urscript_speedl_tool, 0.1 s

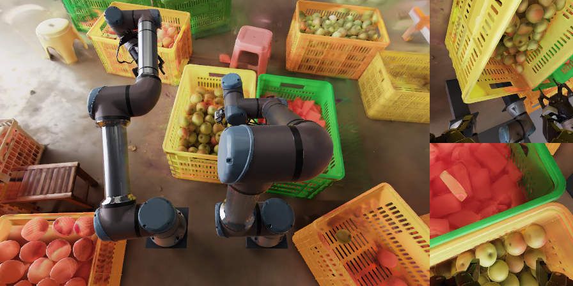R 137 925 610, 21 97 -6, -50 5 -86, 72. L -261 807 815, 55 49 -67, 83 -44 36, 87. Camera 1305, 1 86 51, 100 -2 0

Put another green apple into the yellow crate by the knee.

speedl(in_tool([-0.141, -0.052, 0.185, 0.05, -0.01, -0.25]), a=5) # right
rq_move(47) # right
speedl(in_tool([0.000, 0.000, 0.000, 0.00, 0.00, 0.00]), a=5) # left
rq_move(0) # left
